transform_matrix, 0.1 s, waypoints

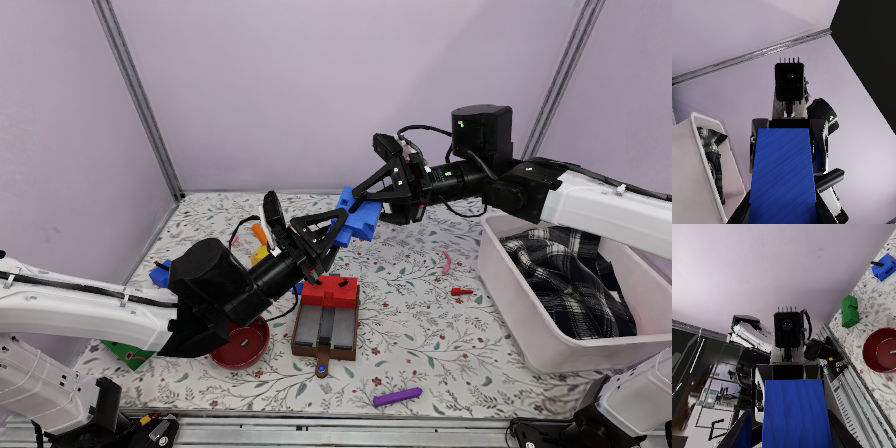R 212 -21 371, -15 98 -15, 42 -7 -91, 49. L 185 11 352, 58 -75 32, -41 8 91, 36. Camera -172 9 649, 77 2 -64, 2 -100 -1
right matrix: 0.896 0.417 -0.154 0.212 0.201 -0.073 0.977 -0.021 0.396 -0.906 -0.149 0.371; gripper: 0.049
left matrix: 0.707 -0.407 0.578 0.185 0.657 0.076 -0.750 0.011 0.261 0.910 0.322 0.352; gripper: 0.036

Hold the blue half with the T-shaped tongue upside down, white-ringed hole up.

right matrix: 0.895 0.420 -0.152 0.212 0.204 -0.079 0.976 -0.021 0.398 -0.904 -0.156 0.370; gripper: 0.050
left matrix: 0.705 -0.415 0.576 0.184 0.662 0.094 -0.743 0.012 0.255 0.905 0.341 0.356; gripper: 0.000
